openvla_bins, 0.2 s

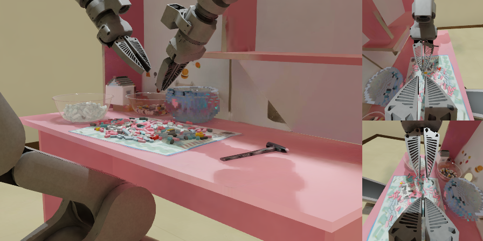R -50 -94 1185, -43 64 63, 67 -24 71, 5. L -104 -145 1219, 59 77 -24, -64 26 -73, 18. Camera 258, 0 -98 -19

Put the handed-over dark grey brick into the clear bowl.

125 125 130 132 125 131 0 130 130 125 127 129 128 40
